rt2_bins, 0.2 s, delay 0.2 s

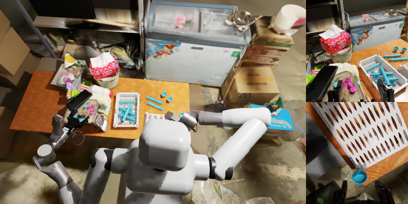R 255 -147 100, 1 1 -100, 83 -56 0, 58. L 257 443 304, 90 -35 -27, -37 -93 -3, 70. Camera -125 30 1257, 46 2 -89, 7 -100 1

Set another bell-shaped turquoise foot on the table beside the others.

0 127 128 123 128 128 128 43 128 128 128 128 128 128 0
